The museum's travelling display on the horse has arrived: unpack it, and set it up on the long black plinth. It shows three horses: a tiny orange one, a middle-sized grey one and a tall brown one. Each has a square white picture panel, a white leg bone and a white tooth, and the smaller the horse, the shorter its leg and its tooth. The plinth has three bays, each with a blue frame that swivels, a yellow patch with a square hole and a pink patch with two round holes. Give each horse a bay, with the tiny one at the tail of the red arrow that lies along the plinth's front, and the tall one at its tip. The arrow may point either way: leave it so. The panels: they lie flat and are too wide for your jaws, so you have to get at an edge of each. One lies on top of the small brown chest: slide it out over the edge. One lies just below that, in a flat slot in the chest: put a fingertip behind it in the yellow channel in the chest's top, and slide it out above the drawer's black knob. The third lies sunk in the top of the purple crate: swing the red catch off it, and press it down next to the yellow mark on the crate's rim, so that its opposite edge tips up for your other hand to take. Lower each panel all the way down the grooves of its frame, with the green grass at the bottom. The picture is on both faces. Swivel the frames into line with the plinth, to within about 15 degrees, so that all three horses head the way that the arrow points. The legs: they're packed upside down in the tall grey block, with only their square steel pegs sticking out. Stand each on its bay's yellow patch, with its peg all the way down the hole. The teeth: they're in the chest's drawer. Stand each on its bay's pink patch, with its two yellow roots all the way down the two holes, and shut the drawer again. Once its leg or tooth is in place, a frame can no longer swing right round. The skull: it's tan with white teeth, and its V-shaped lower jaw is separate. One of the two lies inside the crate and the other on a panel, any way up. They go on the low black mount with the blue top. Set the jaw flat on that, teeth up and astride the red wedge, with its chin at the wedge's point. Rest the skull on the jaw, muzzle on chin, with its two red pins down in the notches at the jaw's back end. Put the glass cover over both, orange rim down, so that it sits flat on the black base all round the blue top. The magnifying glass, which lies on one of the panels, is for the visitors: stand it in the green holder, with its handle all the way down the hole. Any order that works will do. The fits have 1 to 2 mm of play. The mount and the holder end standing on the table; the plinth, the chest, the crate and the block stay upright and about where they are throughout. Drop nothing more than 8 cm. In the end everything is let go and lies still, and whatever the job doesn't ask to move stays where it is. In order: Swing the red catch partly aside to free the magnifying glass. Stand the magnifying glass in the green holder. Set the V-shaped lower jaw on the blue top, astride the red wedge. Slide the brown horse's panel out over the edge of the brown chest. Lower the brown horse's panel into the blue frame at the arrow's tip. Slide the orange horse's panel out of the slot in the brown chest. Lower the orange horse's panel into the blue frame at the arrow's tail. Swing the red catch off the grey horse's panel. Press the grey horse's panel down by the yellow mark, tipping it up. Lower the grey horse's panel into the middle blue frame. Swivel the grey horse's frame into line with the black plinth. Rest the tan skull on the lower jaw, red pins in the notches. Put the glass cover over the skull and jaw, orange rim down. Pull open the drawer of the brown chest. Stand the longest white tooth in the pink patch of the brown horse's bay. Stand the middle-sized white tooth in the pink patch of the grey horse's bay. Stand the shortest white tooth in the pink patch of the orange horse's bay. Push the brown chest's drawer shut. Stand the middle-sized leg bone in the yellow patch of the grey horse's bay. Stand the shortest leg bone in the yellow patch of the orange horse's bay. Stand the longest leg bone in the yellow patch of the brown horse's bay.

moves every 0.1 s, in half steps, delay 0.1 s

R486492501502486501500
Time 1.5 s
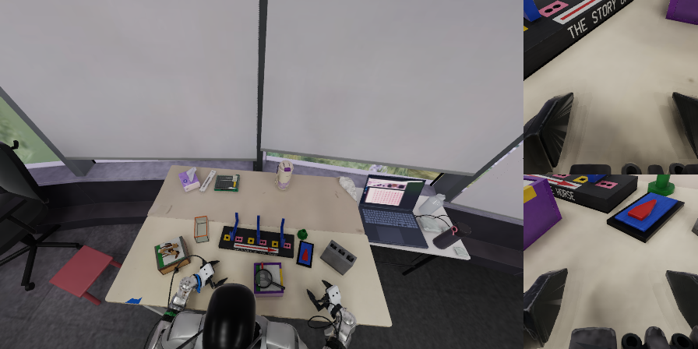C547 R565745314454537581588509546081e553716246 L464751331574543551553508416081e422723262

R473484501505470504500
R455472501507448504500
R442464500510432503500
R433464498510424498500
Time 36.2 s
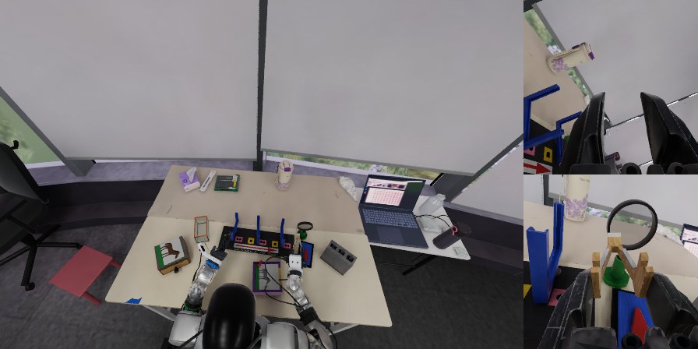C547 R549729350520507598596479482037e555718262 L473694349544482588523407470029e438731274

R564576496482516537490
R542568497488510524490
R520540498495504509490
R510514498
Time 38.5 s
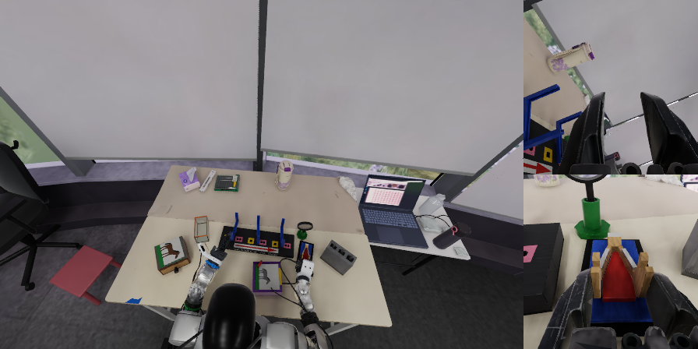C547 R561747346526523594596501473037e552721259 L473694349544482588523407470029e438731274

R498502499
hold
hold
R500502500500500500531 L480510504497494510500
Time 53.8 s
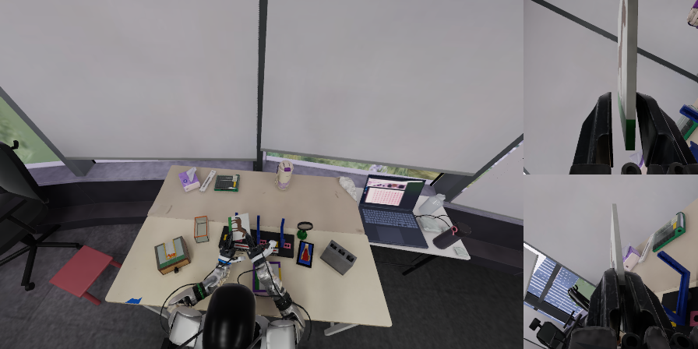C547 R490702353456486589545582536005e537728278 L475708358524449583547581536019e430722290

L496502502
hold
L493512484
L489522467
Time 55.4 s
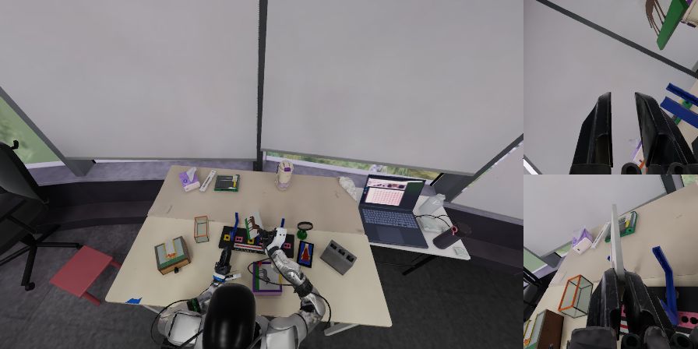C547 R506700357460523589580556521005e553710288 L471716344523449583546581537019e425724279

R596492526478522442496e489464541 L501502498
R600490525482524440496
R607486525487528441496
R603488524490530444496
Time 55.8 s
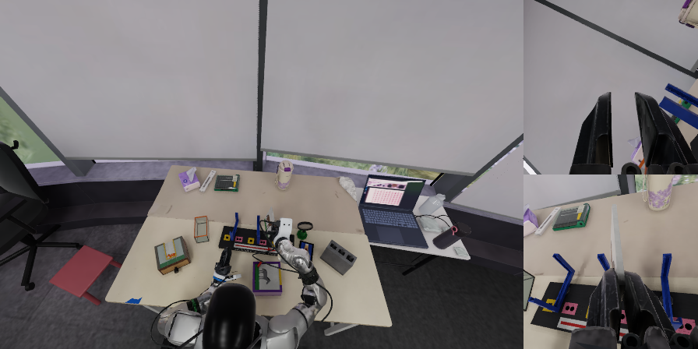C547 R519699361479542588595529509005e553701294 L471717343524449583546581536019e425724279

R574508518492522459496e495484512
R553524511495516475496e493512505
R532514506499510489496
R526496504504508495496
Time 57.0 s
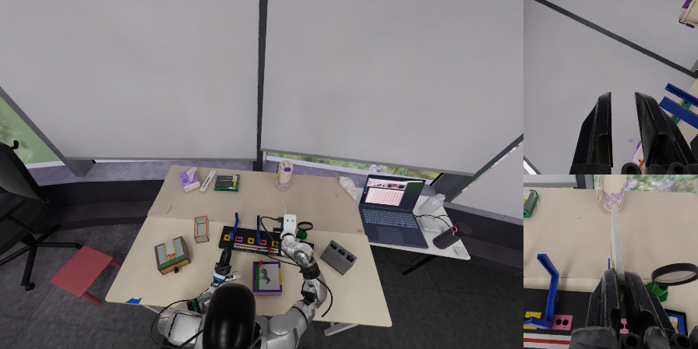C547 R533700365505549587600500494005e553698296 L471717343524449583546581536019e425724279

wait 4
R500506500
R498510499502500501496
R497514497
R498514499
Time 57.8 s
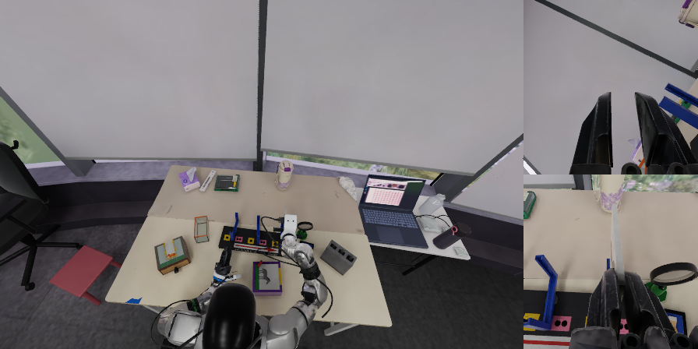C547 R533701365506549587600500493005e553698296 L471717343524449583546581536019e425724279

R497514500
R497514503e487522502
R497514503503500500496e486526501
R500514500
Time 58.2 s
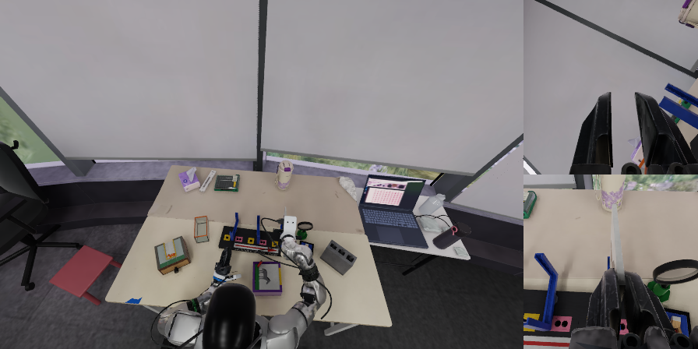C547 R533703365505548588600501493005e553700295 L471717343524449583546581536019e425724279

R502512494507500498496
R500514494508500497496
R500512494505498497496
R500514497
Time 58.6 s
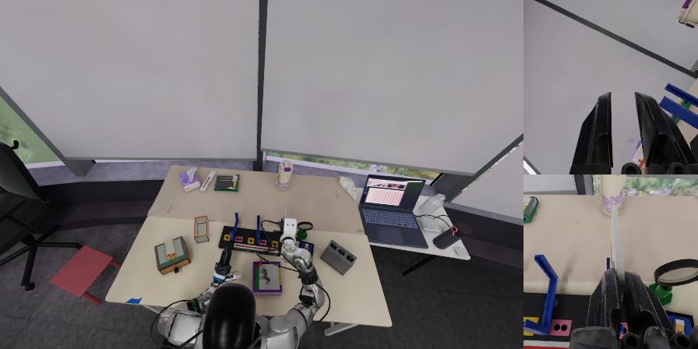C547 R533704364505544590600502493005e552704294 L471717343524449583546581536019e425724279

R500514497
R500514497
R500514497
R500514497
R500514497
R500514497
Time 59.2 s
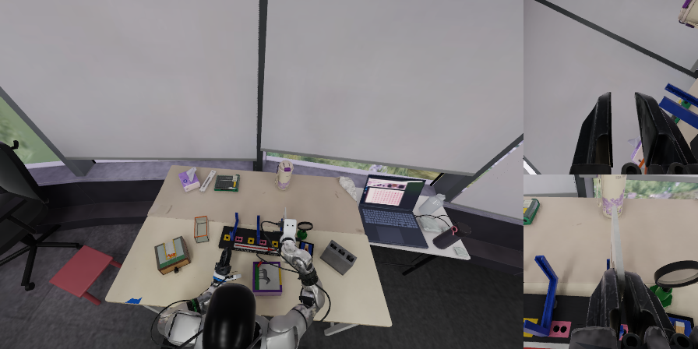C547 R533704364505542590600502494005e552704293 L471717343524449583546581536019e425724279

R500512497
R500512497
R500512497
R498512499
R498510499
R498510499
R498510499
R498510499
R498510499
R498510499
R498510499
R498510499
R498510499
R498500499
R498488499498500499496
R501478498
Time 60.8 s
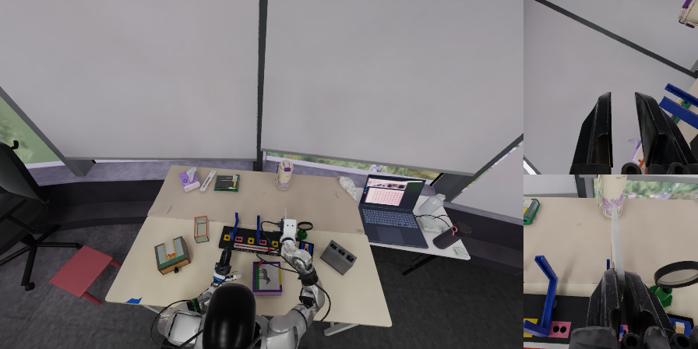C547 R533704364505543590600501494005e552704293 L471717343524449583546581536019e425724279

R503470500502502501496
R502466504502494501496
R502466507500488503496
R503474505500490503496
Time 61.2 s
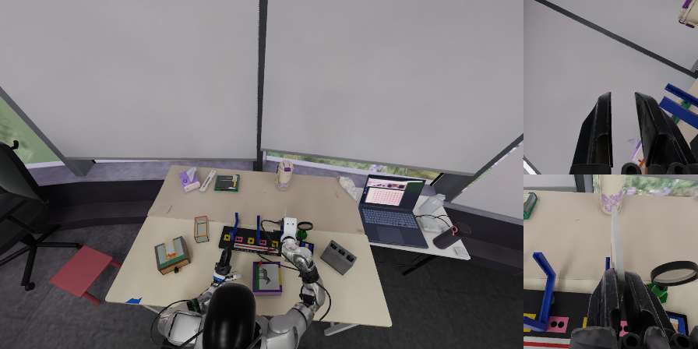C547 R534703364504546589600499496005e552702294 L471717343524449583546581536019e425724279

R499480504502496504496
R497480503505498504496e494500508
R496476505507500504496
R497474503507500504496
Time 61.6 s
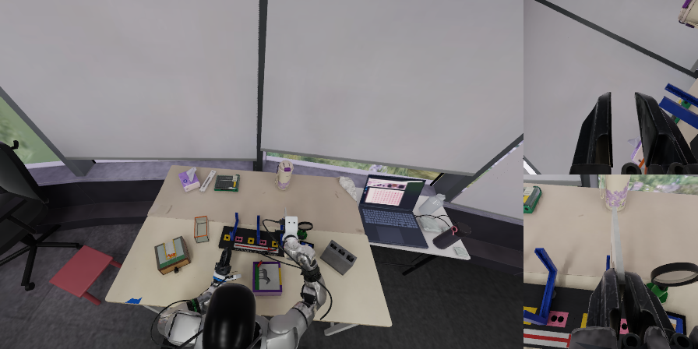C547 R534703364501549587600500499005e553700295 L471717343524449583546581536019e425724279

R502476504509502502496
R497482503506500502496
R497488503
R497494500
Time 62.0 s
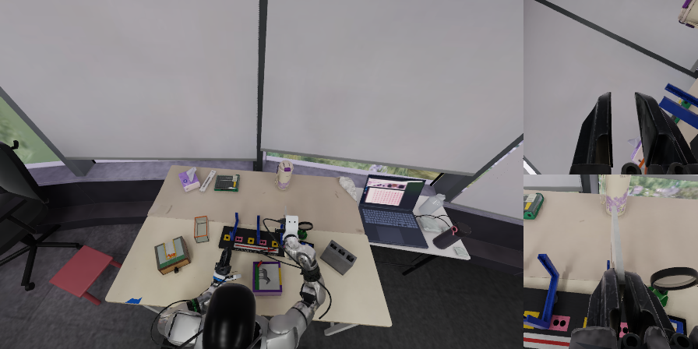C547 R534701365501547589600500499005e553701295 L471717343524449583546581536019e425724279

hold
hold
hold
hold
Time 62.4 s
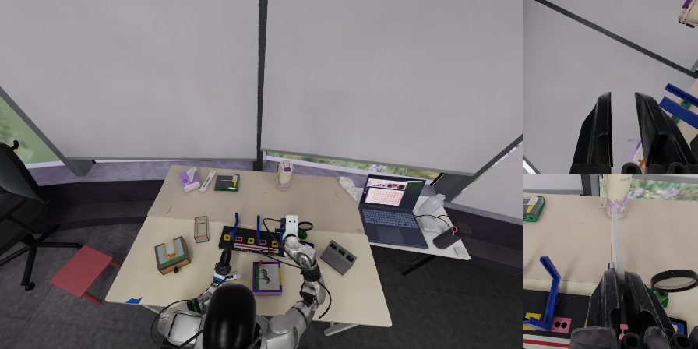C547 R534700365501546589600501499005e552700295 L471717343524449583546581536019e425724279

R500506500
R498510499500504500496
R500514500
R500514500
R504514501
R502516501
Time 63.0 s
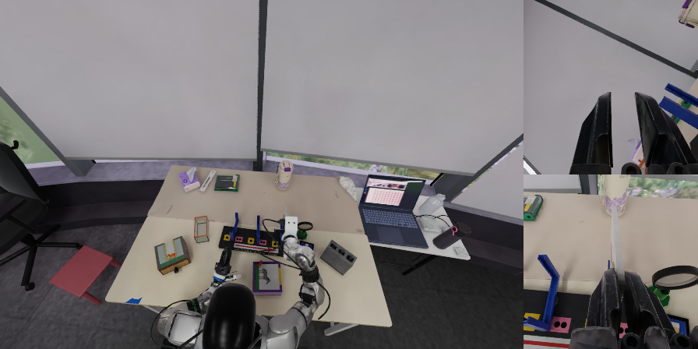C547 R534702365502546589600501497005e552702295 L471717343524449583546581536019e425724279

R499516502503500500496
R499516502
R498514499507500498496
R498514496510498498496
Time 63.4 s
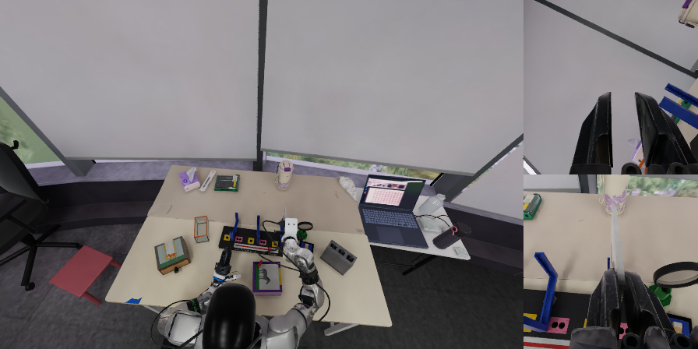C547 R534704365502544590600501497005e552704293 L471717343524449583546581536019e425724279

R498508496507498498496
hold
hold
hold
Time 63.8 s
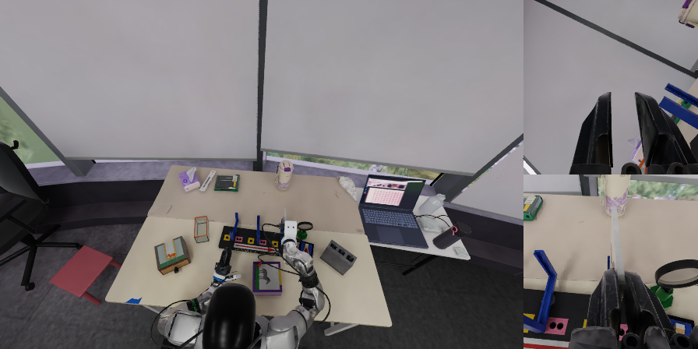C547 R533706364502542591600501498005e552706291 L471717343524449583546581536019e425724279

hold
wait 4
R500508497503500500496 L485502503495492490500
R501514493508500499496 L469502508491486479500
R498520490511500499496 L443504515488474461500
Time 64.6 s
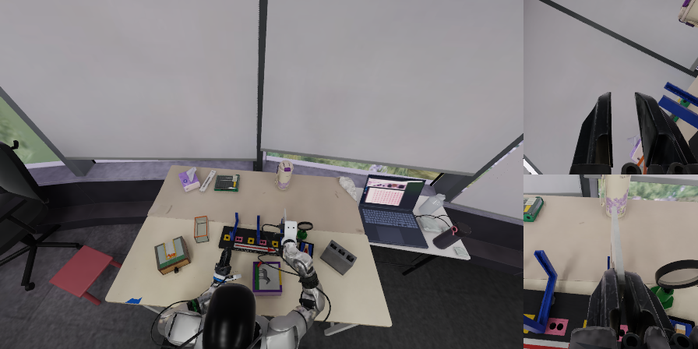C547 R533706364502541591600501498005e553707291 L471717343523450583547581536019e425724278

R497520492514500499496 L427502522487466450500
R497534495508500499496 L418502522485462440500
R497548500 L412502523485460440500
R499556502 L411502521484460439500
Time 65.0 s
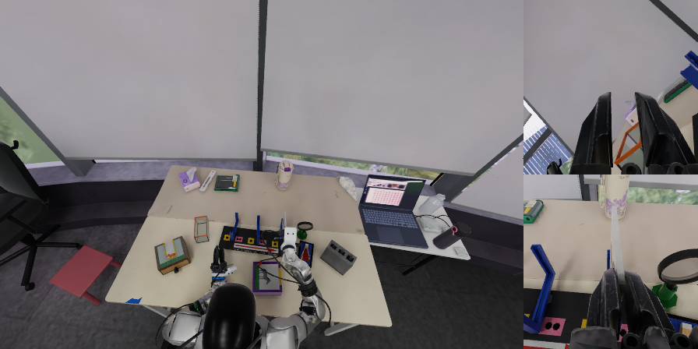C547 R533712362502535594600501498005e553712285 L458718347489457589563567540019e430727275

R499558502 L409502520482458440500
R499546502 L411502519482458440496
R499536502 L412504520482460440500
R499520502 L415502520482462440494
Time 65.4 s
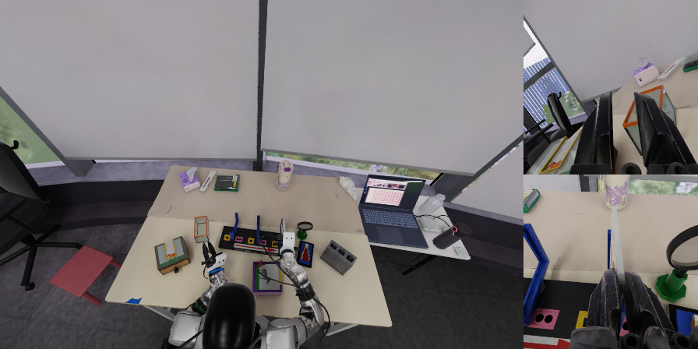C547 R533721362502534594600501498005e552716281 L443718350453477585572546552017e437730275

R499510502 L415504520482460440500
R499504502500500500526 L416508518482462440495
R500504500500500500526 L418514517481462442500
R516504490498498499518 L417518514481462442500
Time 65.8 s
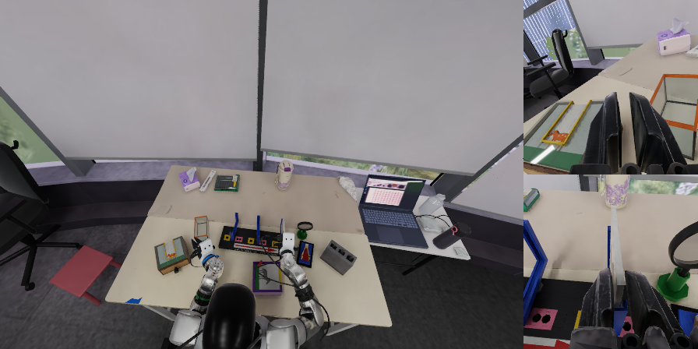C547 R533722363502534594600501498019e552716280 L428718354430507571570524567009e446730282

R535504480498494499500 L419522515480462441500
R553500490500490500500 L420532513478462439500
R553492506503484503500 L425538515478464439500
R553494524502486501500 L429546513478464439492
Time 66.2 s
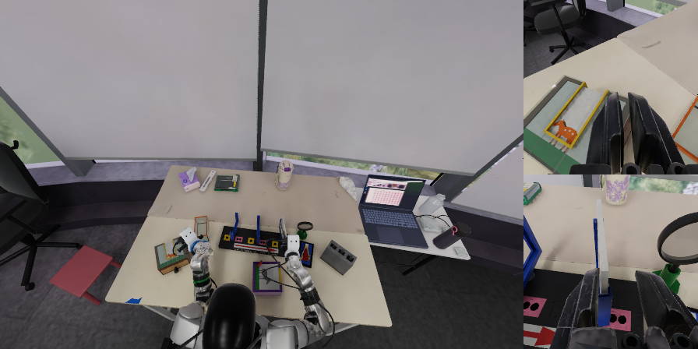C547 R538723361496535594600500504029e555714277 L412721357423540550557508582008e451723297

R551496533500488500500 L432546515480466441492
R537498534500490500500 L436550516481468442500
R526502528500492500500 L441550520485468443500
R517504523498494499500 L458542519489476454500
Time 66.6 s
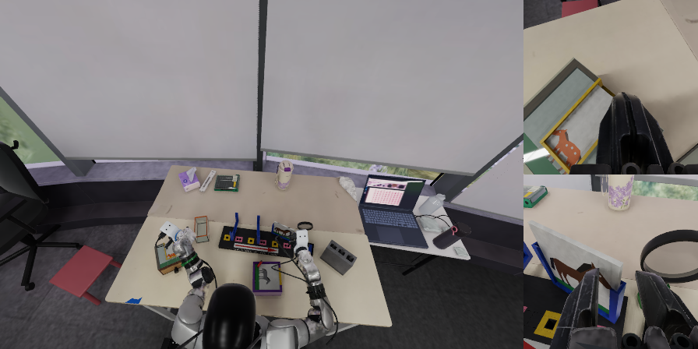C547 R545722366487534593599501513029e558710278 L398728358434570526537501593000e446710310

R514504520498494499500 L473534519491482464500
R515492497 L491516516494492482500
R515480473 L500502513500498494500
R510466461 L507492511
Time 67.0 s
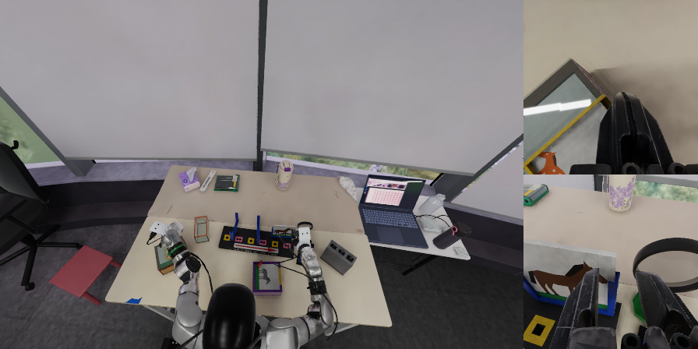C547 R547722368485535593599500516029e558708280 L393735359447584513526501597000e437699314

R505460460 L499482510
R505472475 L499484510
R502482488 L501486508
R504492498 L501486508
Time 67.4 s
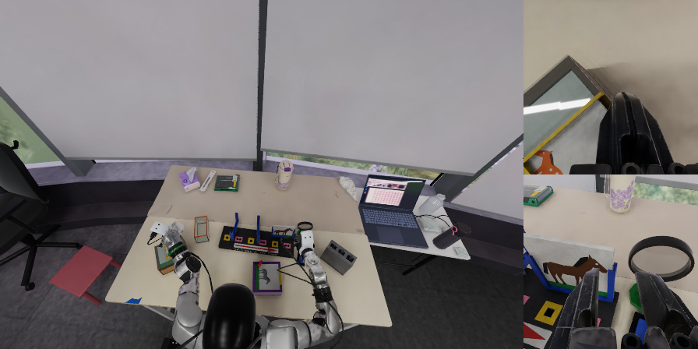C547 R548718362484534593599500517029e561706275 L393735360447584514526500597000e437699314

R504496498 L501488508
R506498500 L502492507
R506498500 L500496503
R506498500
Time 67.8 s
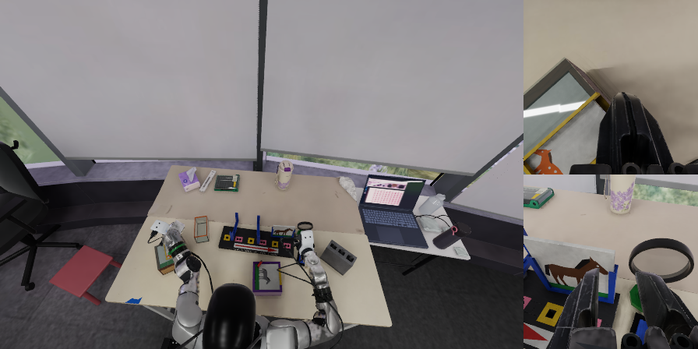C547 R548717362484534593599501517029e561706275 L393734361446583515527500596000e437699314

R504500498
hold
hold
hold
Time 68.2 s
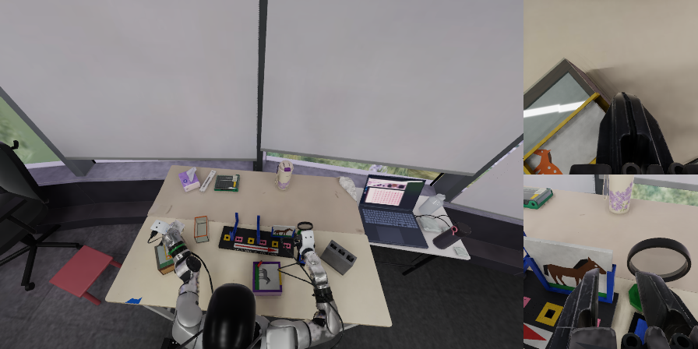C547 R548717362484534593599501516029e561706275 L393734361446583515527500596000e437699314

hold
L500510500
L501518498
L501526498
L504528498
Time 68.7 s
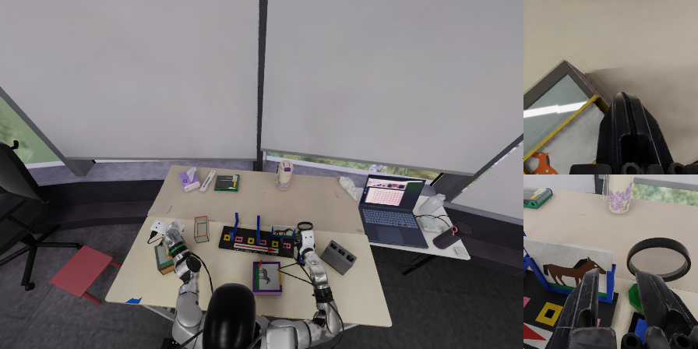C547 R549717362484534593599501516029e561706275 L393735361446583516526499597000e437699314

L509520487
L516514475
L519506466
L515504460
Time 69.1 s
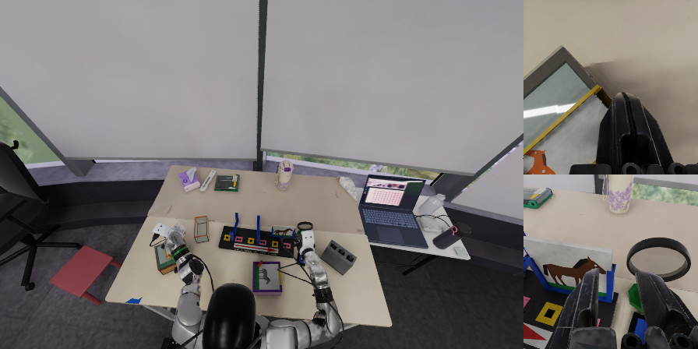C547 R549717362484534593599501516029e561706275 L394737360446583516527499596000e439703313

L517508459
L516510456
L518512455494502498500
L519512453493502499500
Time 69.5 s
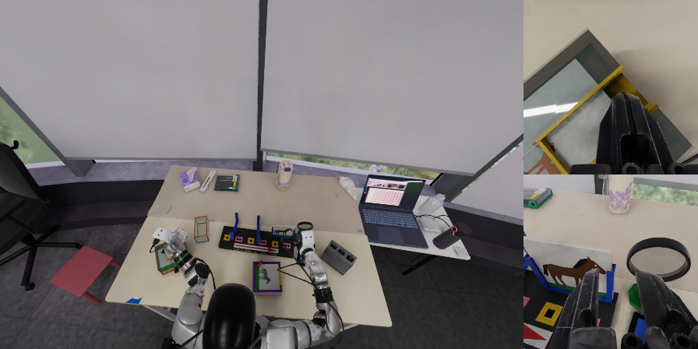C547 R549717362484534593599501516029e561706275 L397736353446582518526497596000e445709311

L519514456493502499500
L518514457493502499500
L513516469493502499500
L507516480493502499500e513504498
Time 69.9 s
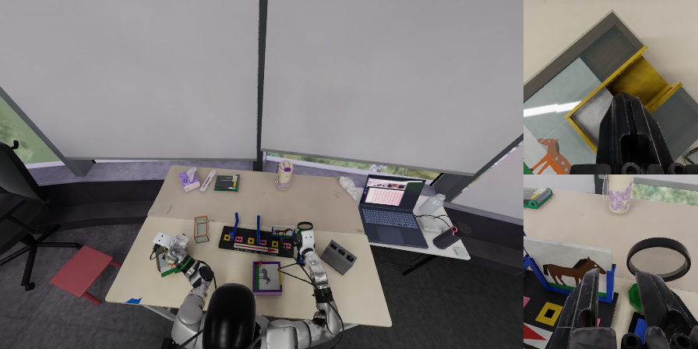C547 R549717362484534593599501516029e561706275 L400736348446582518527497596000e448712310

L503504490491502498500e508492506
L501492493491500498500
L500484497494502498500
L498478499
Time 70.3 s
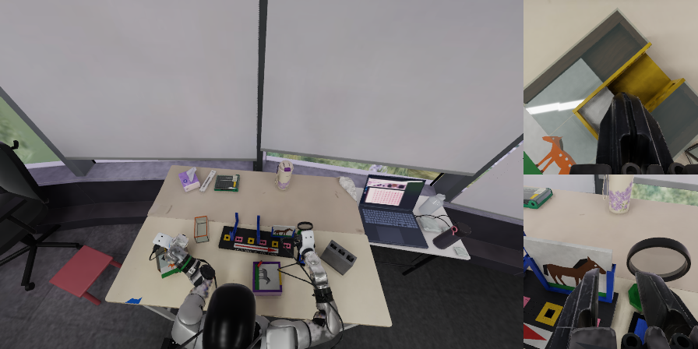C547 R549717362484534593599501516029e561706275 L400735347446583517527498596000e450710311

L501490498
L503500497494502500500
L503508497494500500500
L503506497
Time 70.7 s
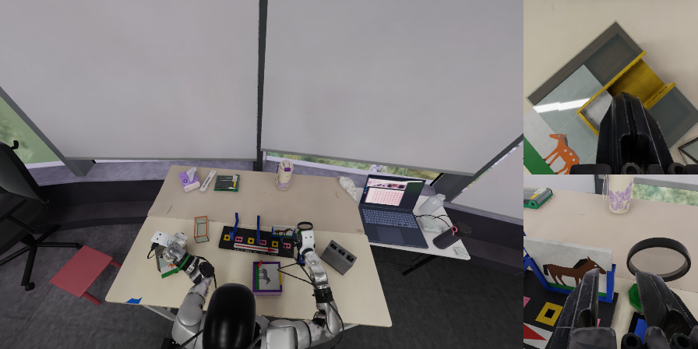C547 R549717362484534593599501516029e561706275 L400731347447583517527497596000e449708312

L503506497
L504506498
L503506500
L501504498
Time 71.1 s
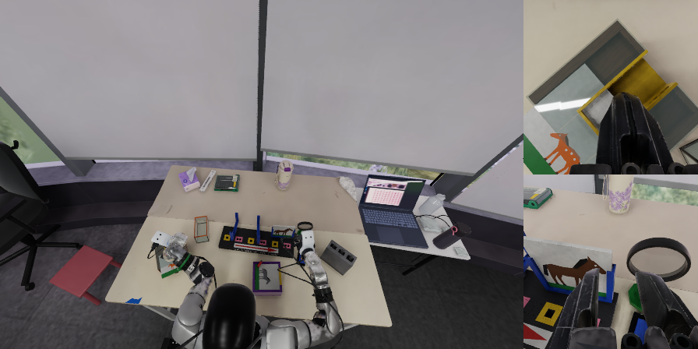C547 R549717362484534593599501516029e561706275 L400731347446583516526498596000e449708312

hold
hold
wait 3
L487500515508510497500
L474500530516518493500
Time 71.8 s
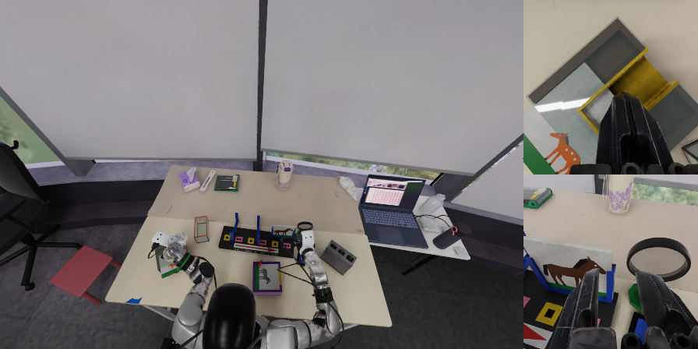C547 R549717362484534593599501516029e561706275 L400732347446583516527499596000e448708312

L459502552530536486500
L451504564541546480500
L465502541549558471514
L486498517552564460506
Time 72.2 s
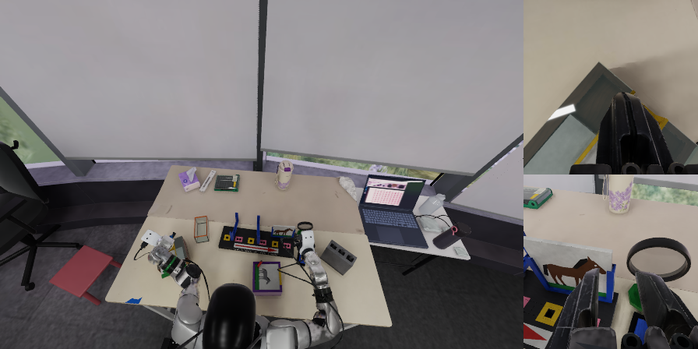C547 R549717362484534593599501516029e561706275 L390732353457582539544481588002e434708308

L514490478551560452509
L527478452551552446506
L550472435551546443505
L549470421548538444500
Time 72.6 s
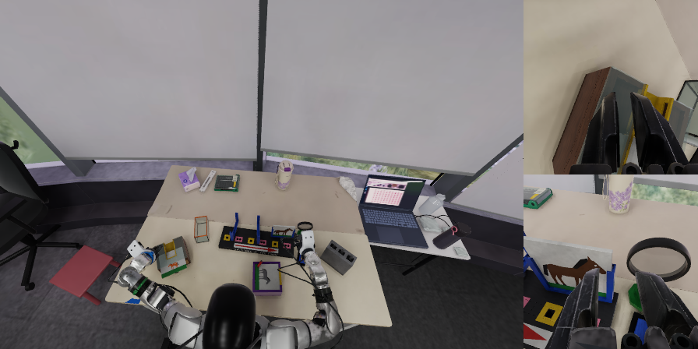C547 R549717362484534593599501516029e561706275 L389733346495573568559447561012e415709289

L548468412546528442511
L539468407544520445511
L535472409545510444517
L531480408547504445512
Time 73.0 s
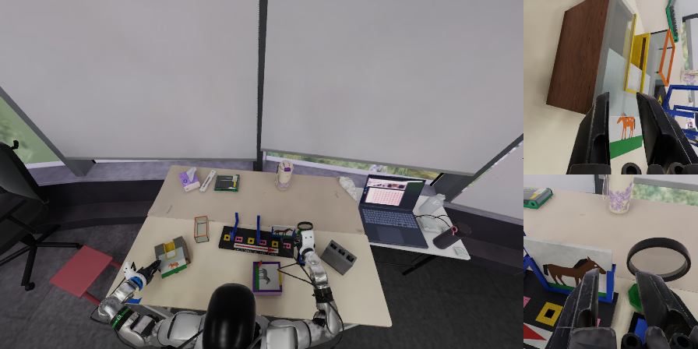C547 R549717362484534593599501516029e561706275 L398731330530551581543417536025e410710268

L522502424548492446507
L515518439550484451500
L508532460540482463500e529518457
L503544469525484474500e521512473
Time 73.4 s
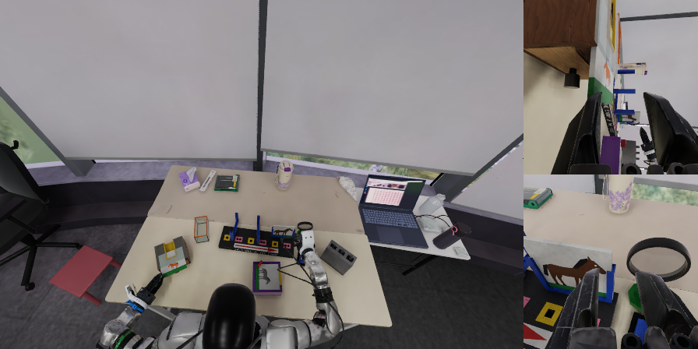C547 R549717362484534593599501516029e561706275 L404730318539509591508401506033e415714255

L494534479509486487500
L482496490511490499500
L480488493505492504500
L480488493503492505500
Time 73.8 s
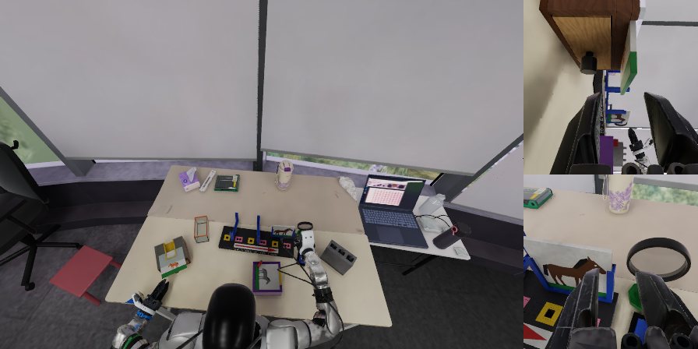C547 R549717362484534593599501516029e561706275 L407737316537501593498400502034e417716253

L477486493505492504500
L477484493505492504500
L481488494503494503500
L488492495
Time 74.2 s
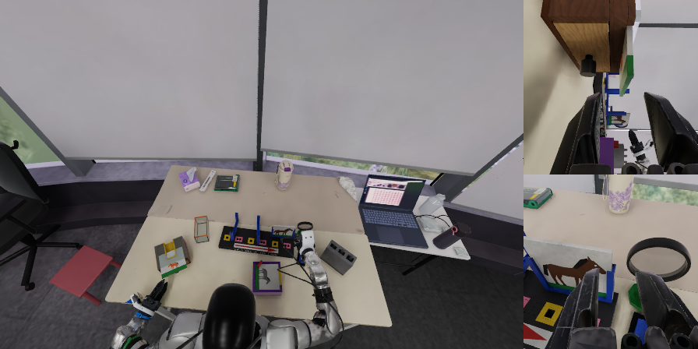C547 R549717362484534593599501516029e561706275 L406737315535501594499400501034e417716252

L494496498
L496498499
hold
hold
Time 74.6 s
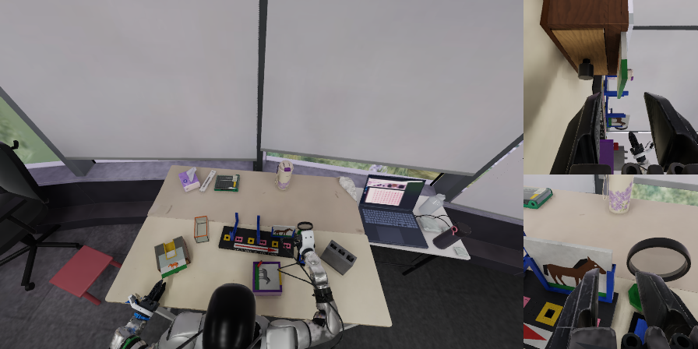C547 R549717362484534593599501516029e561706275 L404736315534500594500400500034e417716252

hold
hold
R484498497499494510500 L508500515
R470494493499486520500 L514498530
R443490483494474537500 L518494544501498498500
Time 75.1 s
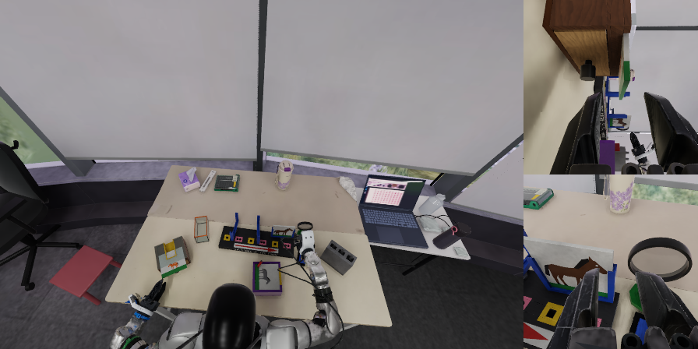C547 R548717361482534592598503518029e561706275 L405736316534501594500400501034e417716253

R427490477493464549500 L516496546
R416488476490460558500 L516496543
R414488474491460560500 L514496539
R413484473491458560500 L512496523
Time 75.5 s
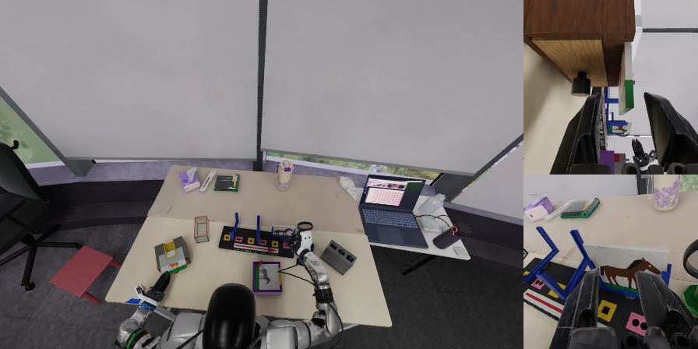C547 R535715358455528585588531536029e560708275 L407736324533501594500400501034e419719256

R414480474492458559500 L507496511e496496499
R414482474492458559500 L505496504503502500466e494494495
R411486472489458559500 L506498505503502500466
R411486469489456559500 L512498489501500498481
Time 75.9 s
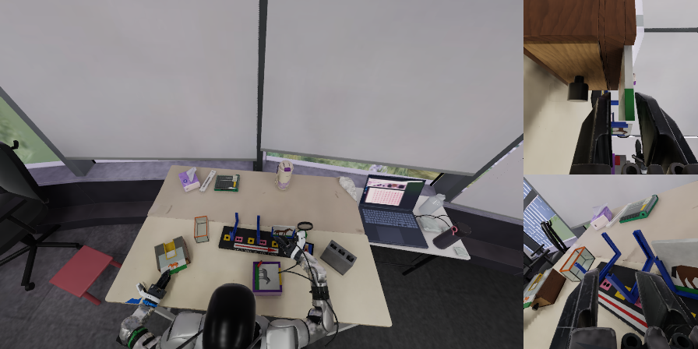C547 R520711354429510569560560553029e557711278 L408736326533501594500400501012e419719256

R411484469489456559500 L518500473
R415484470490456558500 L525500458
R415484470489456556500 L527500452
R431488476491464545500 L530500449
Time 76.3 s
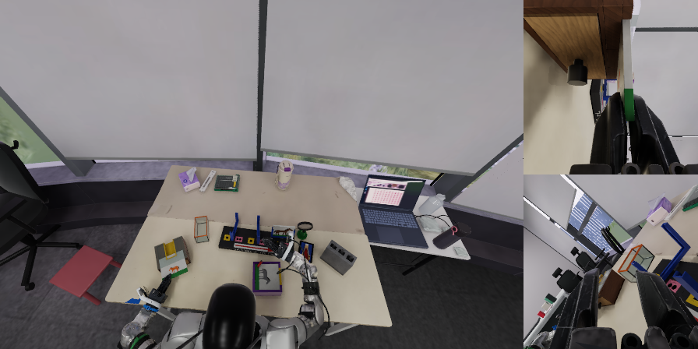C547 R506708349415485550521577560029e551716282 L410736321532500595500400500005e422720252

R444492479493472536500 L530500449
R468496486496484520500 L526500454
R481496492498490509500 L525502458
R490496494499494504500 L516502475
